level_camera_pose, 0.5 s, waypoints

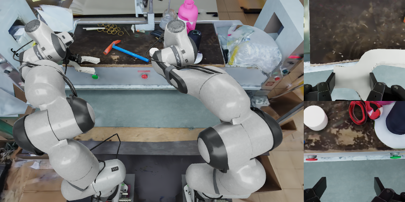R 90 779 699, 3 95 30, 100 -1 -5, 88. L -468 792 741, 5 95 31, 99 -1 -14, 64. Camera 1203, -2 86 51, 100 2 0
R523695425503595530600499495088 L383698435505595531599499486064

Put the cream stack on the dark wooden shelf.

R526692418500595530600500499088 L377699454503596527600500491025
